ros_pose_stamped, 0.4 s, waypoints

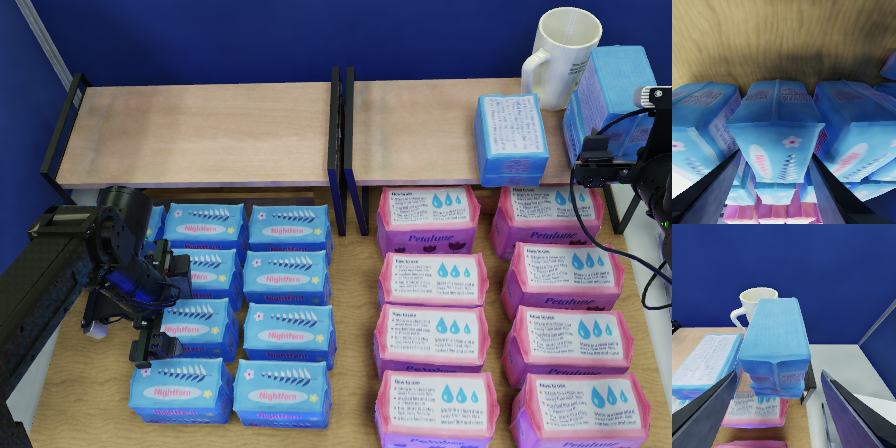R 524 -299 265, 94 2 -35, 2 -100 0, 88. L 346 263 87, 3 -21 -98, 100 3 3, 73. Camera 5 -5 859, 54 8 -83, 5 -100 -6
right_pose: {position: {x: 0.5244, y: -0.2993, z: 0.2651}, orientation: {x: -0.821, y: -0.008, z: -0.570, w: 0.004}}
right_gripper: {position: 0.0884}
left_pose: {position: {x: 0.3462, y: 0.2635, z: 0.0870}, orientation: {x: 0.692, y: 0.713, z: -0.065, w: 0.087}}
left_gripper: {position: 0.0730}

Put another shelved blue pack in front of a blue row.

right_pose: {position: {x: 0.5570, y: -0.2982, z: 0.2599}, orientation: {x: -0.816, y: -0.010, z: -0.579, w: 0.001}}
left_pose: {position: {x: 0.3446, y: 0.2717, z: 0.1237}, orientation: {x: 0.695, y: 0.711, z: -0.065, w: 0.087}}
left_gripper: {position: 0.0886}
